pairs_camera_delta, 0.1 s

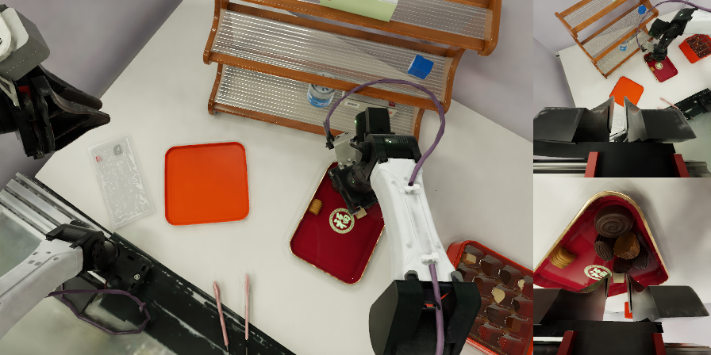R 201 62 753, -1 28 96, 90 -42 13, 31. L -214 -85 427, 72 -34 60, 56 79 -23, 20. Camera 762, 1 -27 -96

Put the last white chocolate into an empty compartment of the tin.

R: position x=+0 y=+0 z=+0 grip=-12 | L: rotation rx=+0.0 ry=+0.0 rz=+0.1 grip=-1
